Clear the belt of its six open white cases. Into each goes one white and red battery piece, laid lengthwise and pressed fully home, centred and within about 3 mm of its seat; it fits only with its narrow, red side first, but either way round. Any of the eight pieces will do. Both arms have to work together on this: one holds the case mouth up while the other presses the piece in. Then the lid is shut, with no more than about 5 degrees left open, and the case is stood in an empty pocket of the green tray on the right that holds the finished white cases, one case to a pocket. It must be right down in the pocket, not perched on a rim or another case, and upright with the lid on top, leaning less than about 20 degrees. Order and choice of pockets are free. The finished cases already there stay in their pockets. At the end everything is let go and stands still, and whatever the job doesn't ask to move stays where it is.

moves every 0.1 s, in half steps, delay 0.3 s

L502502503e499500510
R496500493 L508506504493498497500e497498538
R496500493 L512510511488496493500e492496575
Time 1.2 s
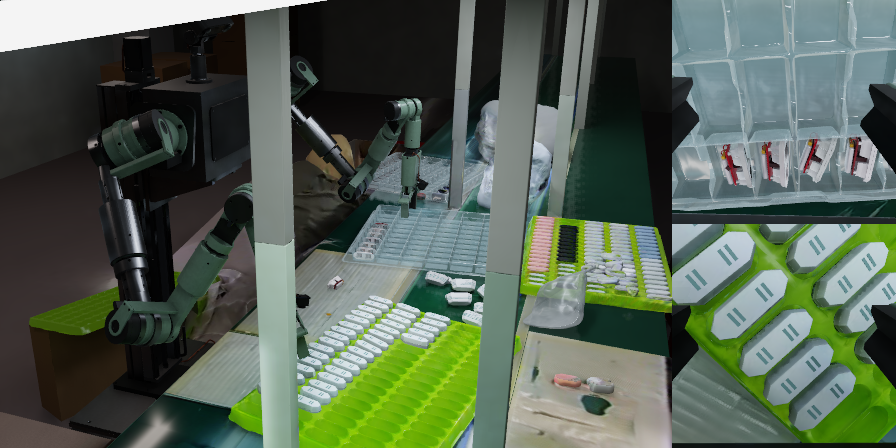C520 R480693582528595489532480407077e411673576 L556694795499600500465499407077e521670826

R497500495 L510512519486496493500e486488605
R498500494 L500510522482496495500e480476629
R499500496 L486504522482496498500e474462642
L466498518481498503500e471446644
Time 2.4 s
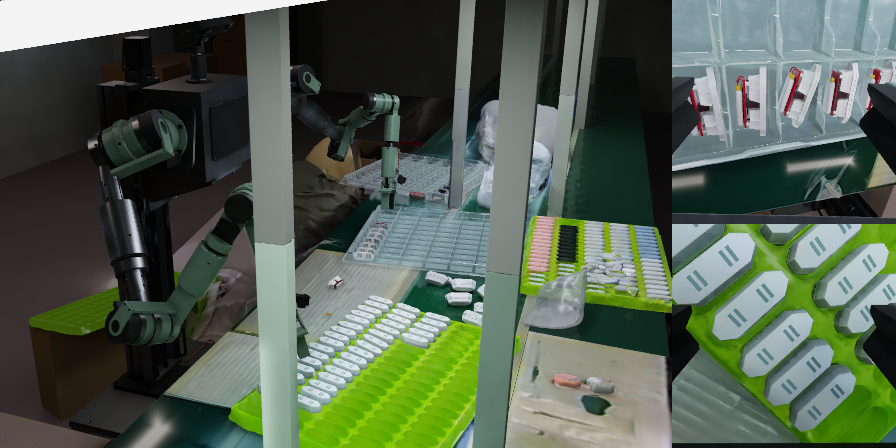C520 R480693582528595489532480407077e411673576 L537693801493595469475468409076e508644887

hold
hold
hold
hold
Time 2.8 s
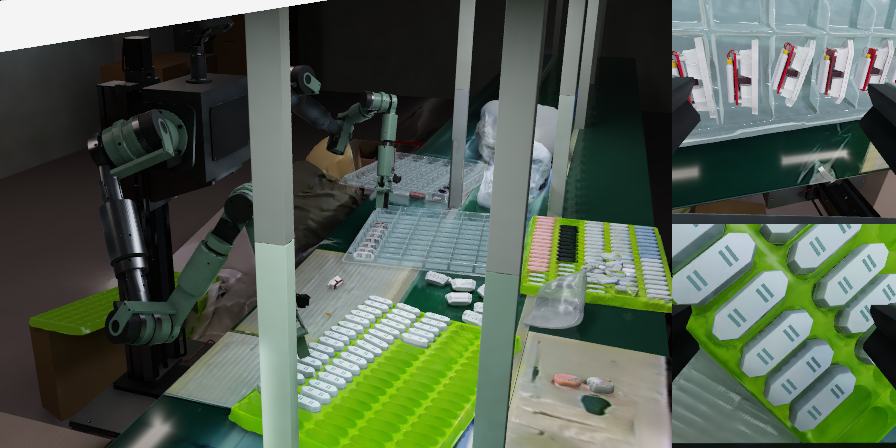C520 R480693582528595489532480407077e413673576 L535692801491594468475467409076e507641890

hold
R520492501502506496500 L497504499498500501464
R540484502506510494500 L496508501498500501464
R573464512511522488500 L491516501500500500472
R600446520516534480500 L488522501500500500492
R604430537521540477500 L489524502500498500506
R600422549526544473500e594478548 L489522502
R570442540518530481500e563482533 L492514503
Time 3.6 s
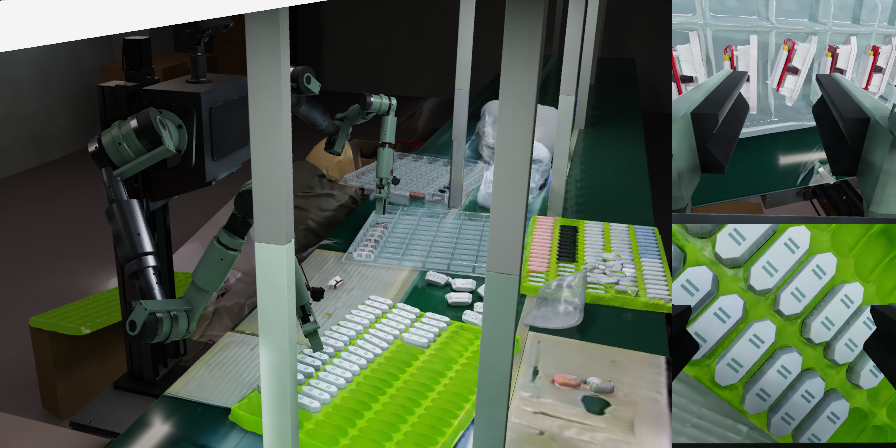C520 R494686583535593490513485402077e424671580 L533695801491594467476466409037e505642891

R541464526511516488500 L497506502
R518484512506508494500
R503496505
hold
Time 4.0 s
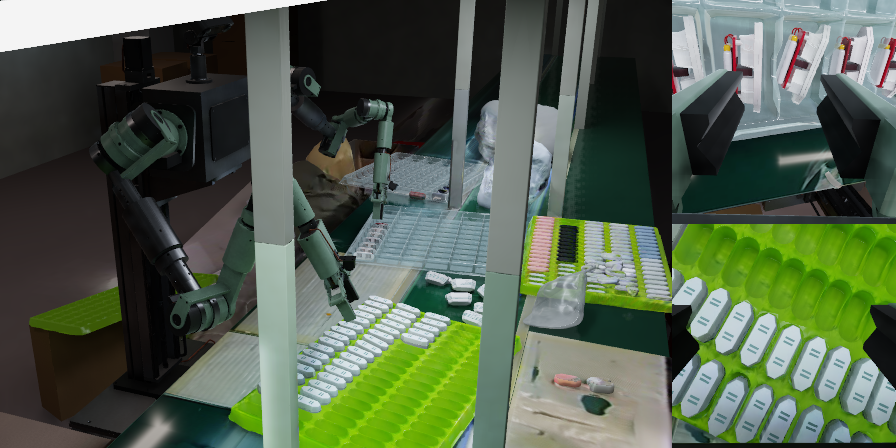C520 R510673591546588494487499401077e438668588 L532698801491594467477466409039e502643891

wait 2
R507504524501494502460
R513506552502486503460
R524512597505472504464
R531518633506462506484
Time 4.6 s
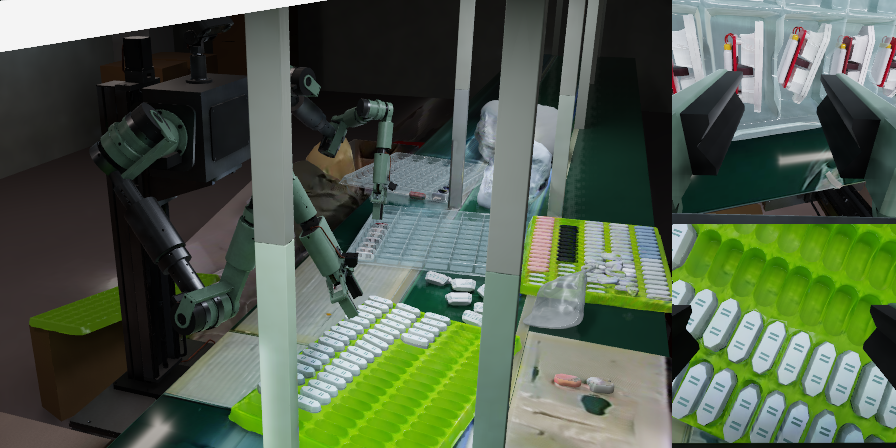C520 R510673592547588494487500401073e440668590 L532698801491594467477466409039e502643891

R533520648508458504500
R536520652508456502505
R536520652508456502500
R533520651509456499500
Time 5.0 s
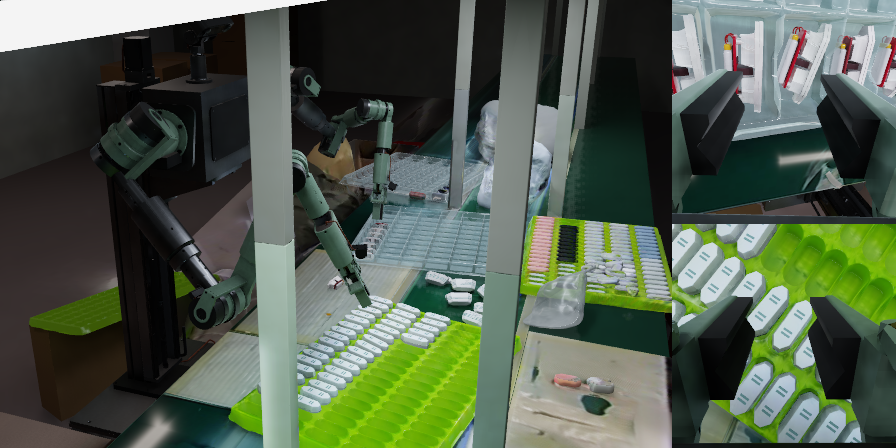C520 R515676615543590507509503400030e445668599 L532698801491594467477466409039e502643891

R533520651509458496500
R534520653511458495500
R532518647512460492500
R530518639512462492500
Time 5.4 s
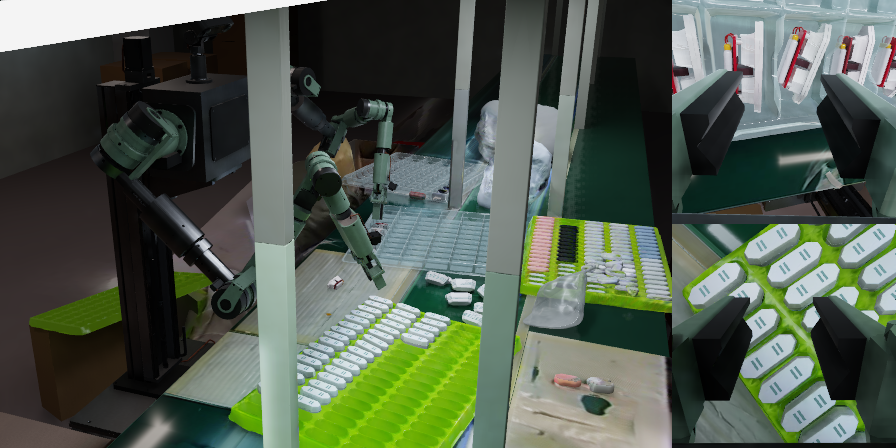C520 R523681647538589526542509410031e449669613 L532698801491594467477466409039e502643891

R531518640511462491500
R533518648513462487500
R533518651514462486500
R533518651514462486500e522482536
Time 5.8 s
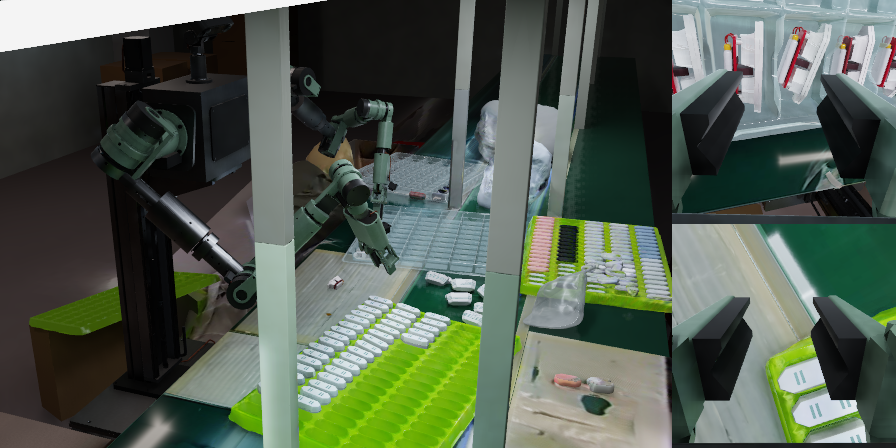C520 R531686682531583546571512430031e452668626 L532698801491594467477466409039e502643891

R533518651515464483500e524478532
R533516648516466480500
R530518636515470483500
R527518624513474484500
